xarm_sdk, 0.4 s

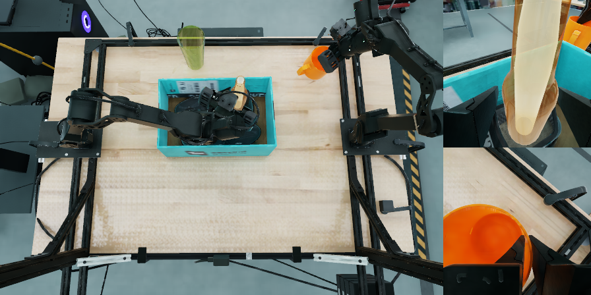R 265 -354 116, 33 29 -90, 66 -76 0, 5. L 110 -52 136, 79 -47 -41, -51 -86 0, 62. Camera -244 -4 981, 22 0 -98, -1 -100 0
right.set_servo_cartesian([265.2, -354.1, 116.0, -179.9, -25.9, 40.9])
right.set_gripper_position(48)
left.set_servo_cartesian([110.0, -52.4, 136.1, -179.5, -65.9, -31.1])
left.set_gripper_position(665)

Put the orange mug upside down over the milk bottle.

right.set_servo_cartesian([251.8, -337.6, 145.5, -182.5, -35.2, 47.4])
right.set_gripper_position(0)
left.set_servo_cartesian([104.5, -49.1, 166.6, -180.0, -66.0, -30.8])
left.set_gripper_position(675)
